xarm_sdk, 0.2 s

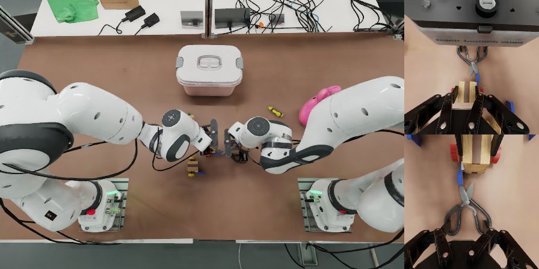R 215 -145 10, 0 0 -100, 100 1 0, 82. L 232 7 52, -2 -41 -91, -100 1 2, 43. Camera -8 36 932, 32 1 -95, -1 -100 -1
right.set_servo_cartesian([215.5, -145.1, 9.8, -179.9, 0.1, 90.5])
right.set_gripper_position(829)
left.set_servo_cartesian([231.8, 7.3, 51.7, 178.8, -24.0, -90.1])
left.set_gripper_position(439)

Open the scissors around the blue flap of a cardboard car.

right.set_servo_cartesian([216.1, -144.4, 9.5, -180.0, -0.1, 90.5])
right.set_gripper_position(837)
left.set_servo_cartesian([240.2, -3.8, 51.1, 179.8, -25.0, -89.5])
left.set_gripper_position(42)
